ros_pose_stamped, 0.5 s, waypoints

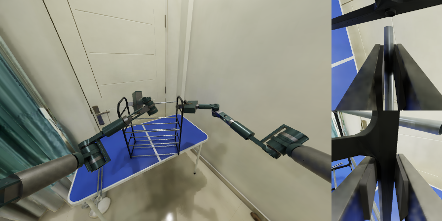R 805 -97 389, 41 89 -20, 91 -42 0, 15. L 767 258 421, 71 55 -44, 47 9 88, 7. Base. Camera 99 -1 730, 88 0 -47, 1 -100 0
right_pose: {position: {x: 0.8053, y: -0.0970, z: 0.3893}, orientation: {x: -0.653, y: -0.416, z: -0.533, w: 0.342}}
right_gripper: {position: 0.0146}
left_pose: {position: {x: 0.7666, y: 0.2582, z: 0.4207}, orientation: {x: 0.453, y: 0.717, z: 0.498, w: 0.180}}
left_gripper: {position: 0.0072}
base: {forward: 0.0000, left: 0.0000, turn_left: 0.000}

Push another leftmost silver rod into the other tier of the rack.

right_pose: {position: {x: 0.8054, y: -0.0970, z: 0.3893}, orientation: {x: -0.654, y: -0.415, z: -0.533, w: 0.341}}
right_gripper: {position: 0.0099}
left_pose: {position: {x: 0.7675, y: 0.2683, z: 0.4246}, orientation: {x: 0.450, y: 0.713, z: 0.506, w: 0.181}}
left_gripper: {position: 0.0000}
